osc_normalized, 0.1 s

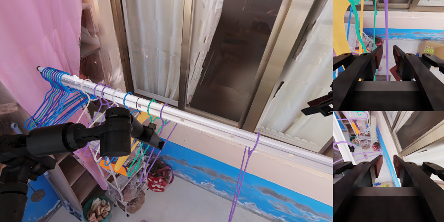R 385 -431 1666, 54 6 -84, 52 -81 28, 28. L 484 56 1441, 39 -27 -88, -57 -82 0, 27. Camera -6 88 2086, 72 -11 -68, -15 -99 0

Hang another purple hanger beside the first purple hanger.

[0.000, 0.000, 0.000, 0.000, 0.000, 0.000, 0.36, 0.000, 0.000, 0.000, 0.000, 0.000, 0.000, 1.00]
